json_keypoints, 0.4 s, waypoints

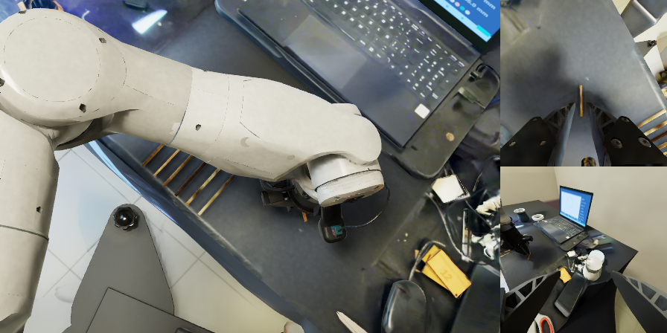R 250 -417 250, 76 26 -60, 35 -94 3, 82. L 353 -40 34, 0 -1 -100, -55 84 0, 19. Camera 138 50 862, 27 1 -96, 32 -94 8
{"right": {"points": [159.4, -448.2, 321.8, 232.4, -368.9, 248.4, 267.8, -464.9, 251.2]}, "left": {"points": [353.2, -39.6, 154.3, 342.0, -24.0, 34.3, 363.2, -56.6, 34.3]}}

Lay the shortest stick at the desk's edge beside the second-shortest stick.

{"left": {"points": [353.7, -40.2, 133.9, 342.8, -24.8, 13.8, 364.1, -57.7, 14.0]}}
